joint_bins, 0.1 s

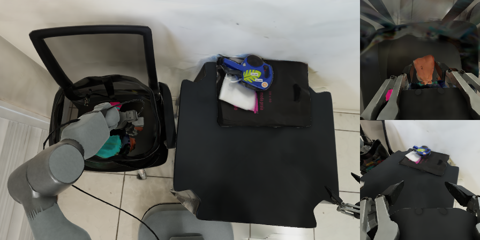R joints -131 51 108 120 51 -33 -54, 303 -443 207, 74 34 -58, 40 -92 -2, 100. L joints 149 65 -49 -64 -74 -4 32, 532 263 -159, 6 -21 -97, -99 -14 -3, 50. Camera 345 87 894, 21 -3 -98, 1 -100 3

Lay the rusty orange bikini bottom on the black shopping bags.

128 128 128 128 128 128 128 255 129 128 128 128 128 128 128 119
